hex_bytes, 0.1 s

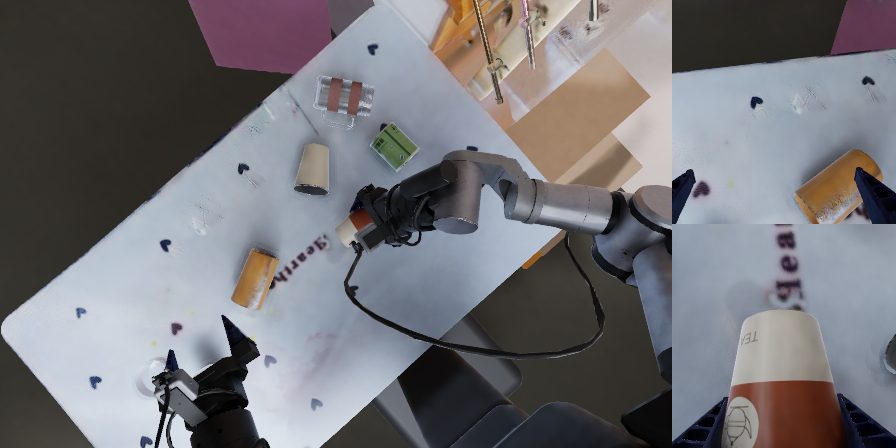R 55 865 43, -52 83 -19, -57 -17 80, 70. L -234 682 -157, -46 57 69, 83 1 55, 103. Camera 930, 0 100 5, 100 0 0

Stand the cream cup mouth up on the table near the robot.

8217DF7EA7B077A8A2B7F77B7DA7E585F8277A6000
